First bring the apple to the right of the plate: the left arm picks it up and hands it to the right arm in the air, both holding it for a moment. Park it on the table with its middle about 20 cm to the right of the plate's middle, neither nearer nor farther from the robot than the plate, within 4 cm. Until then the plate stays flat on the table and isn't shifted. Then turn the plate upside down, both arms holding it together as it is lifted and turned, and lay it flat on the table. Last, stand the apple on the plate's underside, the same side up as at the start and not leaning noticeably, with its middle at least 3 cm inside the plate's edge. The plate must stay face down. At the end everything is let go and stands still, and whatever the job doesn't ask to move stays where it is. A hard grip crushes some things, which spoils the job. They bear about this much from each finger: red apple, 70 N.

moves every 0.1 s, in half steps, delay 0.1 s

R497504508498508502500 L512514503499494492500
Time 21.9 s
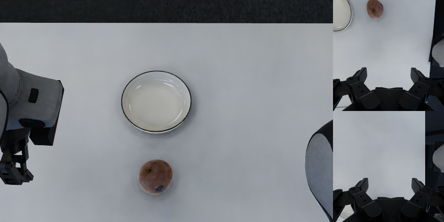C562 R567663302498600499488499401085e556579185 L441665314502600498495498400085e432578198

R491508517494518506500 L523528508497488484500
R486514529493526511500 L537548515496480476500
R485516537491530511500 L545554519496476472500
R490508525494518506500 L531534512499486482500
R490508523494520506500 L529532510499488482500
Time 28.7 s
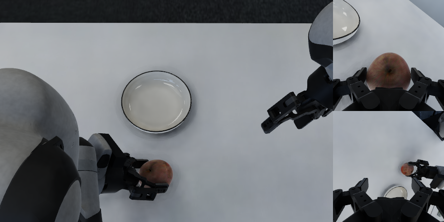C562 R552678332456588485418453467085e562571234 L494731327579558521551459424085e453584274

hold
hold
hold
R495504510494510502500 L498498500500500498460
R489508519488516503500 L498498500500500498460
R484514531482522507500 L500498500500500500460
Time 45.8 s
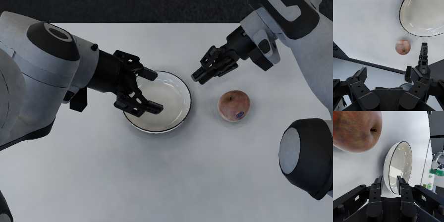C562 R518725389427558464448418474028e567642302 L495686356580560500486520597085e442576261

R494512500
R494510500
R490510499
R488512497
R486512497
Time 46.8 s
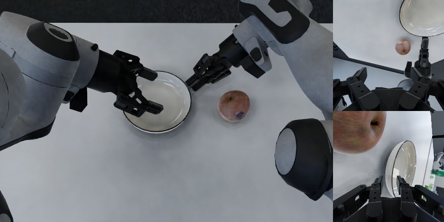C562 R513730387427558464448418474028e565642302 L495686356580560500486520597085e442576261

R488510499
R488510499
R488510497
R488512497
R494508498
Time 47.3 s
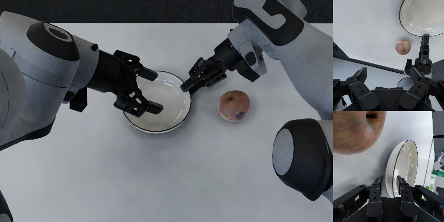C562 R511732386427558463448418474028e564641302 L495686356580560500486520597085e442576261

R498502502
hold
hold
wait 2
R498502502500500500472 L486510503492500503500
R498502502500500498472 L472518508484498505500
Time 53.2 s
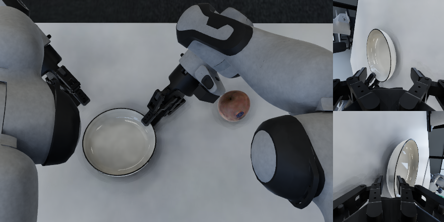C562 R486733362437558448455418464028e554628300 L447723369562558446456582537083e441625309

L502512494500500500460
R496500498 L502512494500500500460
L504512494500500500466
L506512494500500500476
R498500498 L510510493500500500486e522506500
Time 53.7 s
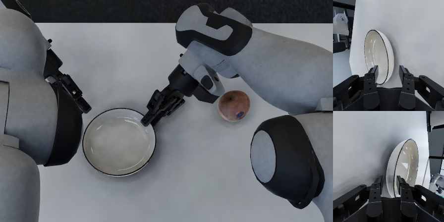C562 R486733362437557448455418464028e554628300 L447726367562558447456582538037e443625309

L510510493e522508500
L509510491
L509510491
L506510494
L507510491
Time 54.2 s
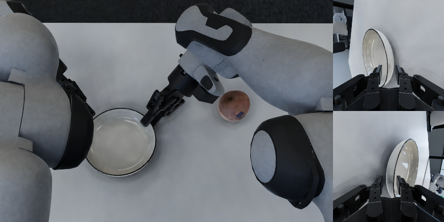C562 R486733362437558448455418464028e553628300 L450729365562558447456582538028e446625309

L512510493
L512510493
L510508493
L507510491e516506499
R498500498 L510508493e518506499
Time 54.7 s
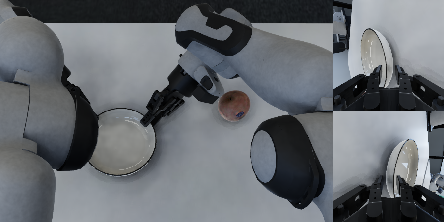C562 R486733362437558448455418464028e553628300 L452731364562558447456582538028e448626308

L506506494
L504502498
hold
hold
hold
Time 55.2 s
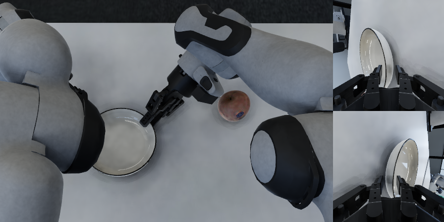C562 R485733362437558448455418464028e553628299 L453732363562558447456581538028e450626308

hold
R500500500500500500472 L500500500500500500472
R500500500500500500472 L500500500500500500472
R500498500500500500475 L500500500500500500476
R500498500500500500484 L500498500500500500485
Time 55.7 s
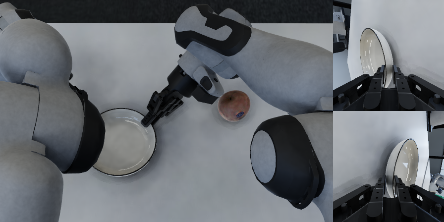C562 R486733362437558448455418464016e553627299 L453732363562558447456581538015e450625308

R500474502506500500484 L500474500506500500485
R500448504514500499484 L500448502512500499485
R500428506526498498490 L498426502524498500490
R498428506534498500490 L498426502534498502490
R498442504538498501490 L498440500538498501490
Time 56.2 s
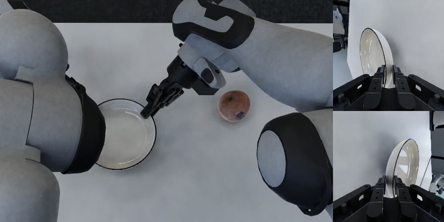C562 R486722364438565456455425452016e553616294 L453722365562564455456576548015e452615303

R500444504538498501490 L500444498538498499490
R500446504538498501490 L500446500538498499490
R500448504538498501490 L500446498538498499490
R500456504536498501490 L500454498538498501490
R500462504538498501490 L502460498538498499490
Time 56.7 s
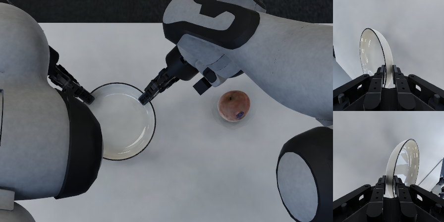C562 R485708366438576480456446428016e553597282 L452707366562576481455555570015e454595287

R500468504538498501490 L500466498540498501490
R500468502538498501490 L500466496540498499490
R500470502538498501490 L500468496538498499490
R500472502538498501490 L500470498538498499490
R500476502538498501490 L502474496538498501490
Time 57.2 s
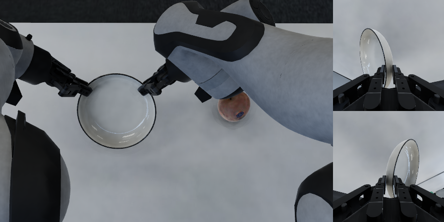C562 R485699368438578506458473413016e553587271 L452699367562578509453527584015e449581270

R502478502538498503490 L502476496540498501490
R502478500538498503490 L502476496540498501490
R502478500538498503490 L502476496540498501490
R500482500538498501490 L500480494538498501490
R500484502538498503490 L500482496538498501490
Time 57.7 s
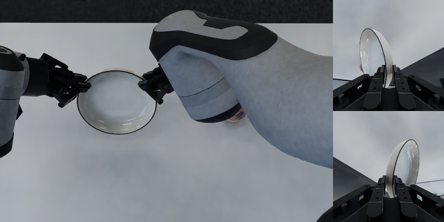C562 R486694368436571531459504409016e554582264 L453693367561571537451496587015e439574257

R502488502540498503490 L502486496540498501490
R504488502540498503490 L504488496540498503490
R502492500540498503490 L504490494540498503490
R502492498540498503490 L502492494540498503490
R502498498542498503490 L502500494540498501490
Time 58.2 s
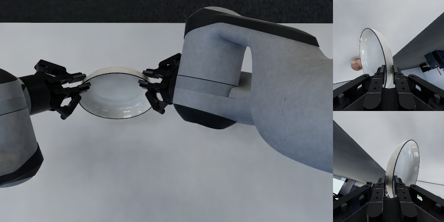C562 R486691368434555552461533414016e555581263 L453690366558555560451466580015e433572252

R502504498540498503490 L502506494540498501490
R500514498540498503490 L500514494540498503490
R500520498540498503490 L502520494540498503490
R500530496540498503490 L502530494540498503490
R502534496538498503490 L502536494540498503490
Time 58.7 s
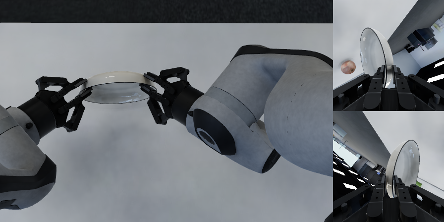C562 R486694367432532566461561431016e556583265 L454693364556532576450440562015e437574257

R502540498538498503490 L502540494540498503490
R502544498538498503490 L502544494538498505490
R500546498536498503490 L502548494536498503490e559576604
R502544498532498502490 L502544494532498504490e537576594
R500532500526498500490 L500532498526498502490
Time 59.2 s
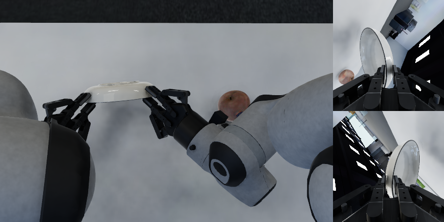C562 R487705366431507572459579454016e558593278 L454704362555507583452421538015e455588279

R498524502520498501490 L500522500518498503490
R500520502514498501490 L500520500514498501490
R500518500512498501490 L500518498514500501490e480532535
R498514500512498501490 L498514500512500501490e472526532
R496512502510498501490 L496510500510500501490
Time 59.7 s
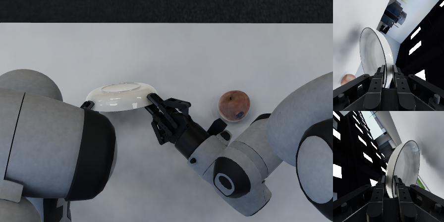C562 R488711365431495572458584465016e560602286 L455711361554495584453416526015e457601292

R498512502510498501490 L498510500508500501490
R502514500510498499490 L500514498510500501490
R500512500510498499490 L500512498510498501490e473520522
R496506500 L496506500e469504512
R496502502 L496500500
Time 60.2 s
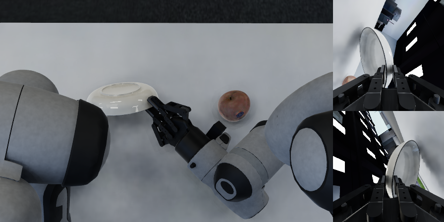C562 R488714365430489571458586471016e560607290 L455714361554489584453414519015e454606297

hold
hold
hold
hold
R498502500499490488540 L500500500497508512540
R498502498496484478540 L500502498493516521540
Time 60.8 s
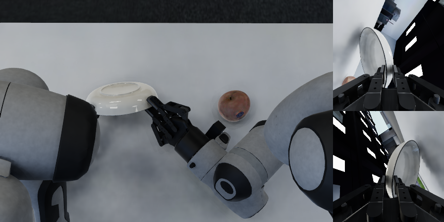C562 R487714365429490570459587471016e560607290 L455714361554490583454413519015e452605297

R494502498496480472540 L506502500490520525540
R488498501496482476535 L508502503490518523535
R484510497496482476526 L514512501490518527526
R484512499496484474517 L516512501492518527516
R486516495496486474508 L514520495490516525507e504478478
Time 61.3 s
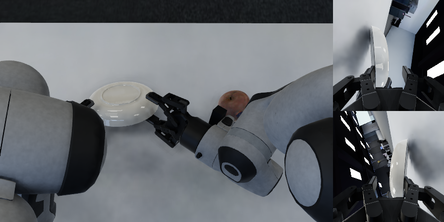C562 R486716365419510558487593465057e556601285 L457715361566510574479407531057e455599291

R487524491494488474500 L511526491490514525500e503480480
R489528487496488474500 L509530491490512527500
R491528489496488472500 L509530491492512529500
R493524492496492474500 L511528491492510527500
R492520495496494478500 L508522493491508521500
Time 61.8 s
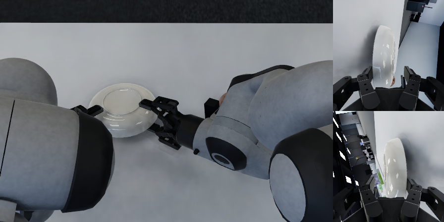C562 R484723363419533548515592463061e551598283 L459722359569532565506408540060e458595286

R492518495497494484500 L504518496493506517500
R494510496499496492500 L502510498497504508500
R496508498499498492500 L504510500497502508500
R496512496497498490500 L504512498497502510500
R494514496497498486500 L506516498495504514500
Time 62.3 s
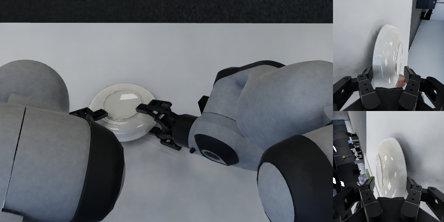C562 R483727361422544545528588463061e548598282 L460726358567544561519412543060e461593283

R492512499497498488500 L506514500497504512500
R494510498499498492500 L502512500497502510500
R496504498 L502506500
hold
hold
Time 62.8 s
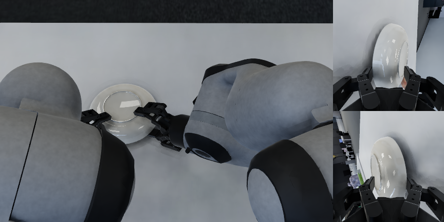C562 R482729361425550543536586463061e545598281 L461729358564551558527415545060e463593281

R496498500
R496498500
R496498500
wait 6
R508500497 L494500496
R516500497 L485500493
R530500494 L475500490
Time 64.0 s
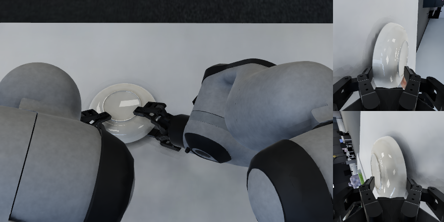C562 R482729361425550543535586463061e546598281 L460729358564550558527415545060e463593282

R535498491 L471498486
R543492489 L467498484
R545488487 L467498482
R548468493496500496500 L463486481
R546448497493500492500 L461476481496502502500
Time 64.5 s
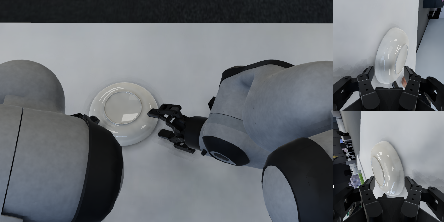C562 R492728359425550543535586462061e549594279 L453728355564550558526415545060e460592282

R538440501495500490500 L465472482496502504500
R544430503491500487500 L458460479491500511500
R558426504487500481500 L452450475487500513500
R571440513484500477500 L454442475487500513500e430432415
R571468511484500477500 L456448477491502511500e422444419
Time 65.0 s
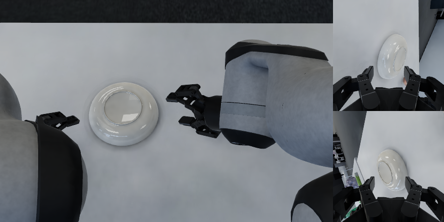C562 R504710362432562539545578456061e552584267 L442719350560558555532420550060e451583272

R565506505484500479500 L464462478491502511500
R567510513484500479500 L467462480489500511500
R567508515484500477500 L465460480489500511500
R565514511484500477500 L465460480491500511500
R565516513486500477500 L462460479491500509500
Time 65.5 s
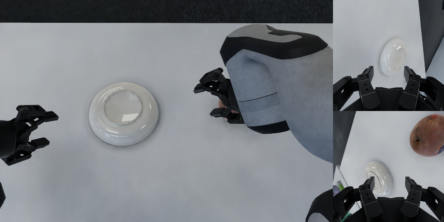C562 R522710365445579529559561447061e554582264 L432707346554568550540427556060e431573253

R563516514486500479500 L464464478489500511500
R561514514486500479500 L469464482491502509500
R539508507491500489500 L481480485494502506500
R528506506491500491500 L495496490
R528506504493500490500 L502504498
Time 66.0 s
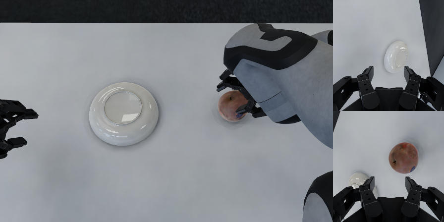C562 R535713368458589521567545442061e554584266 L425699342550574545544433560060e414573235

R534508506493500488500
R526506506495500492500 L498504500
R520504505495500492500 L498504498
R516504503496500494500
R516504501496500494500
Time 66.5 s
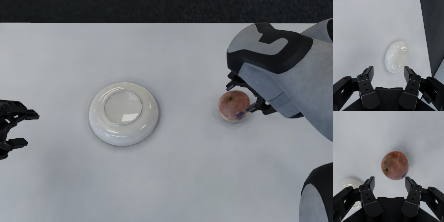C562 R541714369465592517571537440061e554585268 L425700342550574545545434560060e414573235

R516504501496500496500
R516504503496502494500
R512504503
R506502502
hold
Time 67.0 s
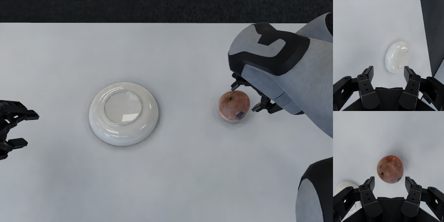C562 R544715370469594514571533438061e554585269 L425700342549575545545434560060e414573236

hold
hold
hold
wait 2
R500506500500500500524 L500500500500500500525
R498510502500500500524 L500500500500500500525
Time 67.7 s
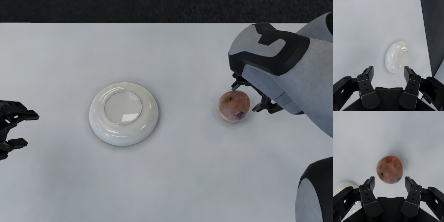C562 R544715370469594514571533438062e554586269 L425700342549575545545434560062e414573236

R496516504500500500522 L500500500500500500522
R497516508502500500513 L500500500500500500512
R496514506
R496514506
R496514506
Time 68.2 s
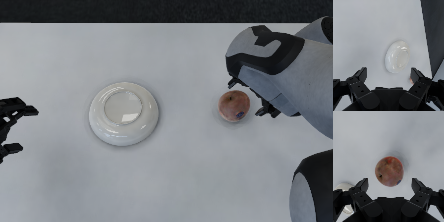C562 R544718370469594514572533438085e553587271 L425700342549575545545434560085e414573236

R497514508
R496514506
R496514506
R496514506
R498516506
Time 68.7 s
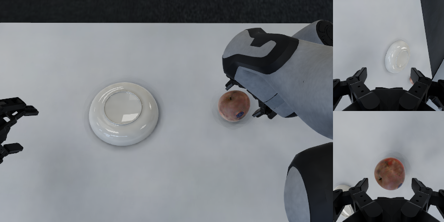C562 R543722371469594514572533438085e553589274 L425700342549575545545434560085e414573236

R496512506
R496512506
R496512506
R496514504
R496514504
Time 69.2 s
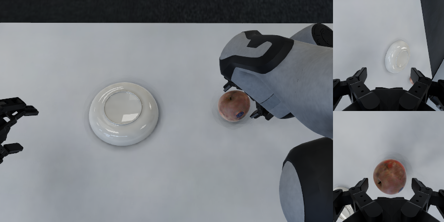C562 R542725372469594514572533438085e552591276 L425700342549575545545434560085e414573236

R494514506
R496514506
R496516506
R496514504
R494514506
